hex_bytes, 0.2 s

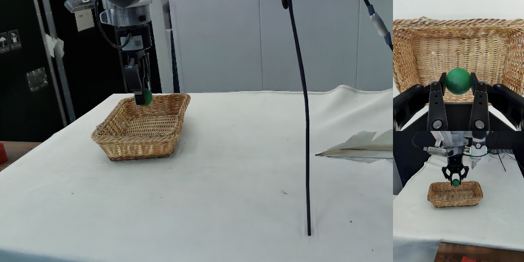R -155 277 930, -1 100 1, 10 -1 99, 44. Camera 388, -4 37 93, 99 10 0

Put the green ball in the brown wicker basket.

7FD7F9814800800800F65
